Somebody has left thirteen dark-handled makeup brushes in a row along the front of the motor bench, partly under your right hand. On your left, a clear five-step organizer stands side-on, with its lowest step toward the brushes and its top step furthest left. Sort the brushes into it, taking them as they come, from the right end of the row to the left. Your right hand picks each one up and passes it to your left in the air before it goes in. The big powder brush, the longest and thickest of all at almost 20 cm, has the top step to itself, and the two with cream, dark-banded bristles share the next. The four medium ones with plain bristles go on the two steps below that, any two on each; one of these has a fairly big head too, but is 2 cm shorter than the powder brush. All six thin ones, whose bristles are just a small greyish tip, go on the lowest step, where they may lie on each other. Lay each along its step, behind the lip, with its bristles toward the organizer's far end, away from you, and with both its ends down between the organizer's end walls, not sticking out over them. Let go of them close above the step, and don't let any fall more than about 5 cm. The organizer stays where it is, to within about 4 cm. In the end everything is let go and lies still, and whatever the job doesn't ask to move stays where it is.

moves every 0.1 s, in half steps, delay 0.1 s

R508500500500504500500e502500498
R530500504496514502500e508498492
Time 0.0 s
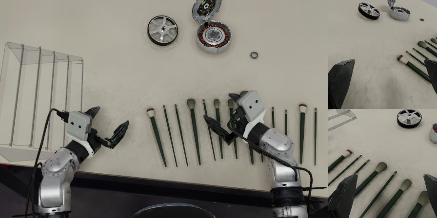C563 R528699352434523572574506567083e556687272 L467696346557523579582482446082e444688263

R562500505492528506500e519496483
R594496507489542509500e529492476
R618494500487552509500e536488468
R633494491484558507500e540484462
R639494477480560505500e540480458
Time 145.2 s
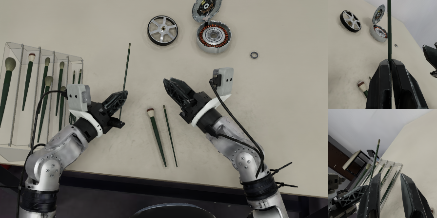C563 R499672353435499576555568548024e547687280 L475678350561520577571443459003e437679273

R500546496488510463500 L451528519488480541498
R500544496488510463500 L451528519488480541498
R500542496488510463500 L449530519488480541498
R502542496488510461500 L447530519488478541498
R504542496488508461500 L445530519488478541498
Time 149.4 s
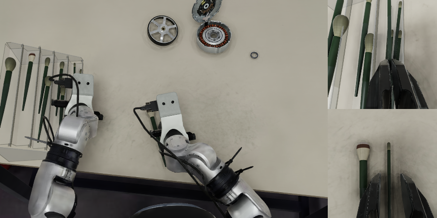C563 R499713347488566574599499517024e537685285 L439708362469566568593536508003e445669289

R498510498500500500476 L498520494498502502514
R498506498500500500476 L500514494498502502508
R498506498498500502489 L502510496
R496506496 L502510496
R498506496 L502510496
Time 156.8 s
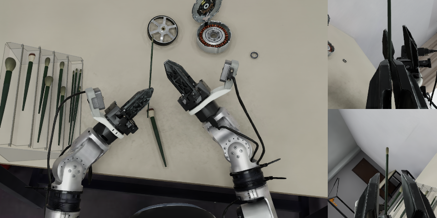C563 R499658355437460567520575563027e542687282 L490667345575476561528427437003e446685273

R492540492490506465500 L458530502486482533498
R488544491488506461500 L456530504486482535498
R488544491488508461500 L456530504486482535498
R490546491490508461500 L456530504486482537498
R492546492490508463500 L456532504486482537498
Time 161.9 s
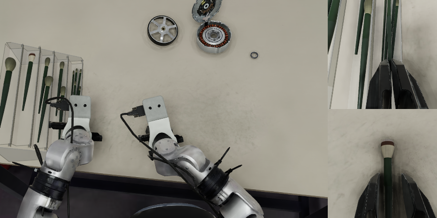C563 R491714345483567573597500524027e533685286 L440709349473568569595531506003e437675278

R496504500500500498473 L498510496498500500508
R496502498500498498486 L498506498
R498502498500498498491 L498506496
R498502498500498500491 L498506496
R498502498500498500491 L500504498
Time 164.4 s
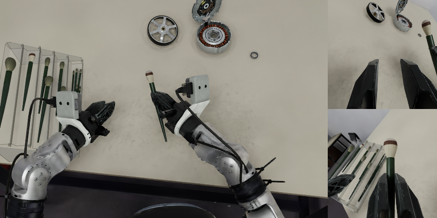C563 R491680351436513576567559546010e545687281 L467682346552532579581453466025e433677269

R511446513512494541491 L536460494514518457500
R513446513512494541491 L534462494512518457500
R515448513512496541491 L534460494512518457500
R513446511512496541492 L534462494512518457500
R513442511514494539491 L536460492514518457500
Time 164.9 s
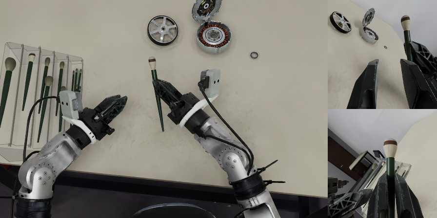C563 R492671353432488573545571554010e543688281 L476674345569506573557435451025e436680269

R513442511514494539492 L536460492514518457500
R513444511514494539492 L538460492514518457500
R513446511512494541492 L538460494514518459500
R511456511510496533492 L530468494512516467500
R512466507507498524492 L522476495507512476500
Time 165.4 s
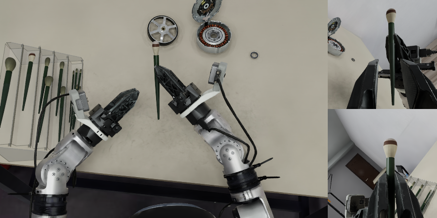C563 R493660355435463567522575562010e540687282 L484666344574476563529427438025e442684271

R510478505505500514492 L512488497505508486500
R506484502504500508492 L508492496502504492500
R504488502 L506494496
R502488500 L508494496
R502488500 L506496496
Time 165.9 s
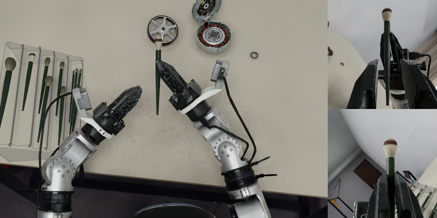C563 R494658356438458566517575564010e538687283 L485664344574469560521427435025e444684272

R502488500 L506496496
R502490500 L504496496
R502494498 L504496496
R502496498 L502498498
hold
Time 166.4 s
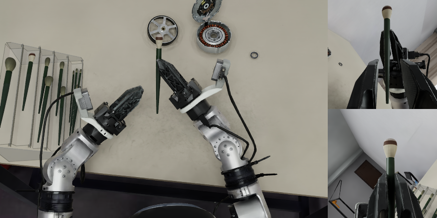C563 R494657356439456566515575564010e538687283 L486664344574468559520427435025e444684272

hold
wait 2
L510502501
L518504501
L538508504
L552512507
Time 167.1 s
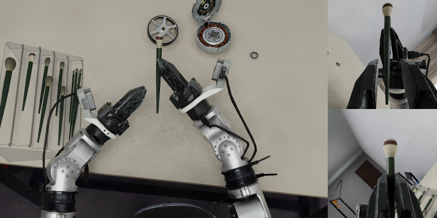C563 R494656356439456565515575565010e538686283 L488664344574467559519426435025e446685272

L548510507
L536508506
L518508503500500504474
L510504503500500504474
L504502502502500504487
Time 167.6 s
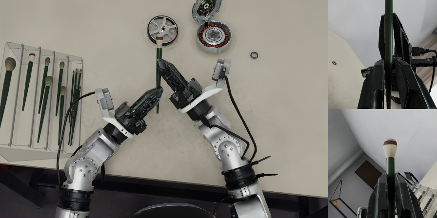C563 R494656356439456566515575565010e538687283 L496666345574467559519426435010e450687273

L504500500502500504494
L504500500502500504494
L502500500502500502494
R498502500500500500515
R498502500500500500515
R498502500500500500511
hold
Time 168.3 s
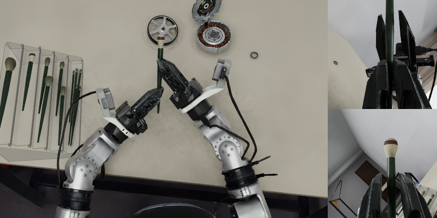C563 R495656356439456566515575565022e539687283 L496666345574468559520427435007e450686274

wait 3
R506500498 L488498499
R516498497 L478496499498500502494
R530500494498502494540 L458498498495496510494
R542500492499504490540 L442500497493492518494
R545508490499508480540 L434508498489486527494
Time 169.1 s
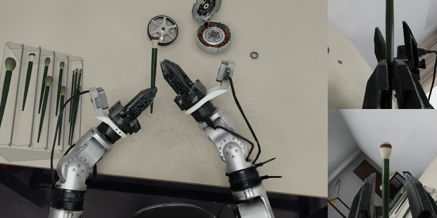C563 R498658355438458567518575564047e541687282 L492666345575472560524427436007e447685273

R539514488499508474526 L436514499486484531494
R535516488500510470514 L436516499484482535494
R535518488500512468500 L434518498484482535494
R535520490498514468500 L434518498484482537494
R537520490498514468500 L432518500484482537494
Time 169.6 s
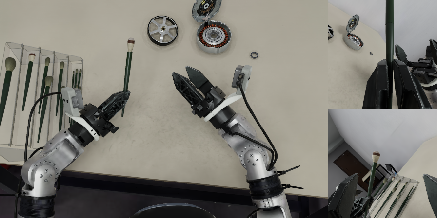C563 R506663353435473572538570560082e550687278 L477669345571499570552433447007e436680270

R539518490500514468500 L432518500484482537494
R539520490500514466500 L432516500486482535494
R539520490500514466500 L432514500486482535494
R540520492498514466500 L430514502486480537494
R542520492498514466500 L428514502486480537494
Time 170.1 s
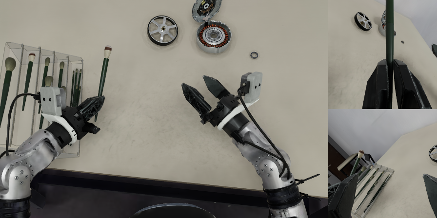C563 R513669350437491577560559555082e557686274 L463673345557528577576447462007e429672268

R542520492498514466500 L426514502486480537494
R542520492500516466500 L424516502486480537494
R544520492500516466500 L424518500486478539494
R546520492500516466500 L422522500486478541494
R546520492500516466500 L422520500486478541494
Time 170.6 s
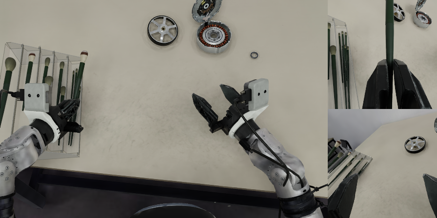C563 R521674348444509582577542548082e563683270 L449676345536549579592470477007e425665269

R546520492500516466500 L420518502484478541494
R546520492500516466500 L418520500484476541494
R546518492500516466500 L418520500486476541494
R544516494500516468500 L422520498486478537494
R536510498501512476500 L438512499491482528494
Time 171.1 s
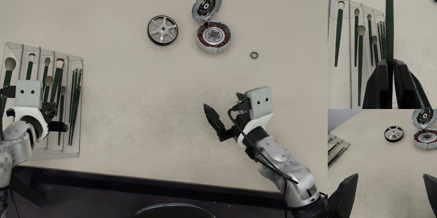C563 R528680345455523586589522540082e567680267 L435680345509564576600498490007e424660271

R532508500501512480500 L446508497493484524494
R530508500501510482500 L450506497493486520494
R528508498501510482500 L452504499495486520494
R526508497501508484500 L456504498495486516494
R524506499501508486500 L462502498495488514494
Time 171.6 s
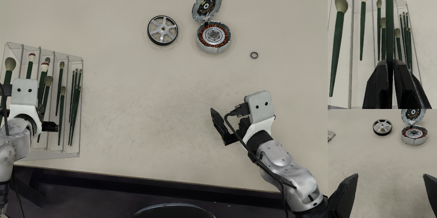C563 R532683344463529588593510536082e569679265 L427682345492569572599514497007e424658272

R520502501501506490500 L472498498497492510494
R520502501500506492500 L472500498497492510494
R522504499501508490500 L470500498497490510494
R522504499501508488500 L466498498497490512494
R520502499501506490500 L470500498499490510494
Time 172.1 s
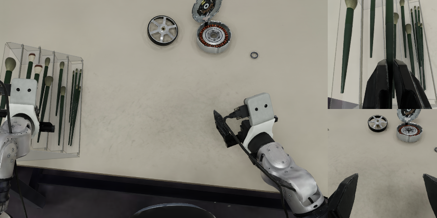C563 R534684343467531589594504534082e570678264 L424683345485570570598521500007e425657273

R518500501500506494500 L478500499500492506494
R516498503500506496500 L482496499502494502494
R514498503502504496500 L486498499
R512496503 L486496499
R512494503 L484496499502494502494
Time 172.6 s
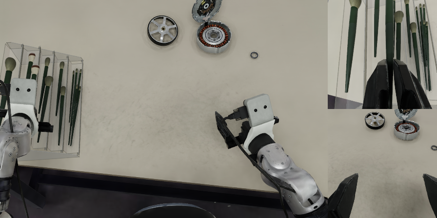C563 R535685343469533589595502533082e570678264 L422683345482570569597524501007e425657273

R510494503 L486496499
R510496503 L490496499
R506498502 L496498500
hold
hold
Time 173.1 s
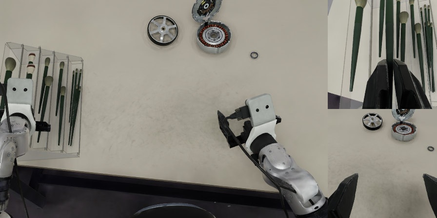C563 R537684343470532590595500532082e570678264 L421683345480569570597525503007e425657273

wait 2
L496508500
L494516500
L492526500
L492528500
L492524502
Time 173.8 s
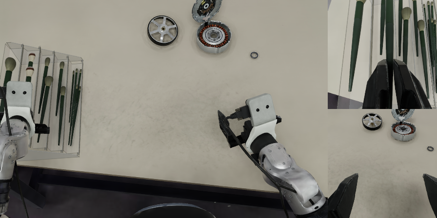C563 R537684343470532590595500531082e570678264 L419686344480569569597524504007e424658272

L494518504
L496516502
L496516502
L498518502
L500514502
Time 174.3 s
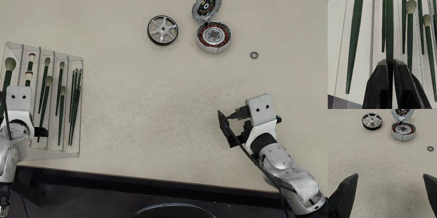C563 R537684343470532590595500531082e570678264 L417690344479569569597525504007e424659271

L502512500
L502512500
L502510500498500500514
L504506502498500500508
L504504502
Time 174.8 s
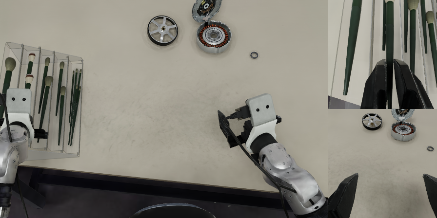C563 R537684343470532590595500531082e570678264 L417692344479569569597525504012e424660271

L504502502
L504500502
L506498502
L506500500
hold
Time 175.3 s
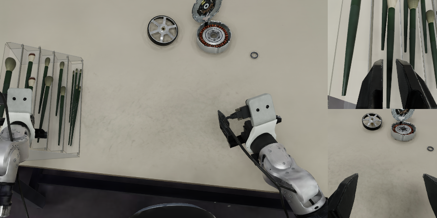C563 R537684343470532590595500531082e570678264 L417692344479570569597525504015e424660271

hold
hold
hold
L504490500
L508478500
L524460499502504498540
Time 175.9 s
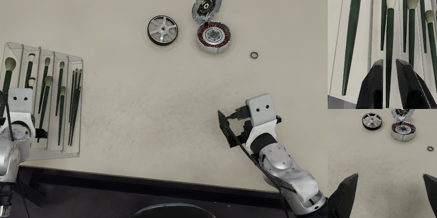C563 R537684343470532590595500531082e570678264 L417691344479570569597525504015e424660271

L536448498506508496540
L558460495510514495540
L572474494514520493535
L570484496514520493522
L574486498517522491509
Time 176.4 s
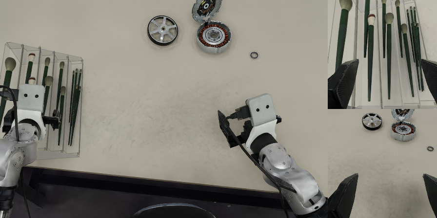C563 R537684343470532590595500531082e570678264 L428684344487566574597523496076e424660271

L578488498517522491500
L574490496517520491500
L576490496517522491500
L578490496517522491500
L572490496517522491500
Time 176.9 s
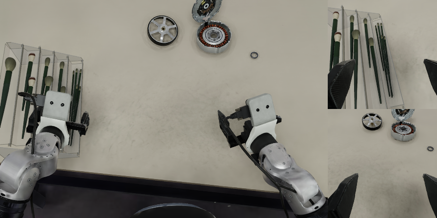C563 R537684343470532590595500531082e570678264 L445683343505557582597517482081e425665269

L572494496517522491500
L576496494516522493500
L574496496514520493500
L566496496514518495500
L556500495512516495500
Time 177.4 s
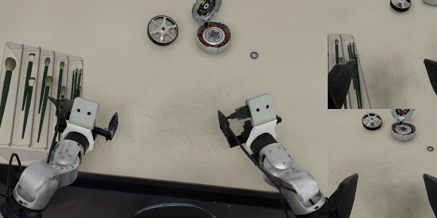C563 R537684343470532590595500531082e570678264 L462681343522546586594514468081e428670269

L550500495510516495500
L540500496508512496500
L534500496506510496500
L524502497504508498500
L520502497504506498500
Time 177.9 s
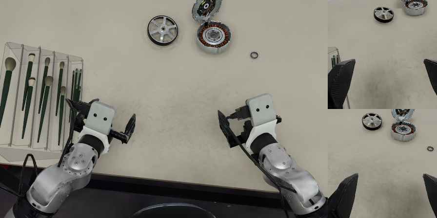C563 R537684343470532590595500531082e570678264 L471680342532539586591513460081e430673270

L518502497502506498500
L520500497502506498500
L520502497502506498500
L520500497504506498500
L516498499504504498500
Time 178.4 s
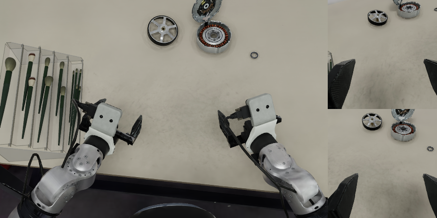C563 R537684343470532590595500531082e570678264 L475680342536537585589513457081e431673271

L510500499
L506502498
L504500498
L504500498
L504502498
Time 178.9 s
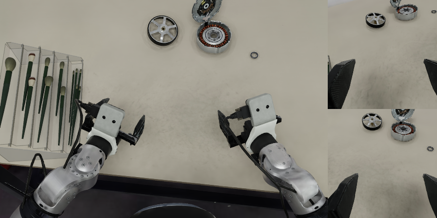C563 R537684343470532590595500531082e570678264 L476680342537536586589513456081e431674271

hold
hold
hold
hold
hold
